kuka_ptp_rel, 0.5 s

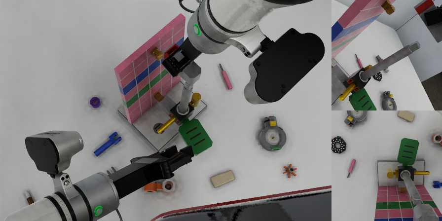R joints 75 94 -116 -87 62 95 -143, 379 -13 293, 25 18 -95, -56 83 1, 24. L joints -15 -80 153 109 14 -1 256, 256 11 216, 38 -80 -46, -31 -58 75, 30. Camera 100 55 831, 35 -6 -93, -16 -99 0

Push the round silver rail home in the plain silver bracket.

R: PTP_REL {A1 -0.72, A2 0.61, A3 -0.76, A4 0.23, A5 -0.85, A6 -0.94, A7 -0.17}
R: GRIP(0.0)
L: PTP_REL {A1 1.94, A2 -2.43, A3 -3.10, A4 -4.93, A5 1.71, A6 9.65, A7 2.29}
L: GRIP(30.7)
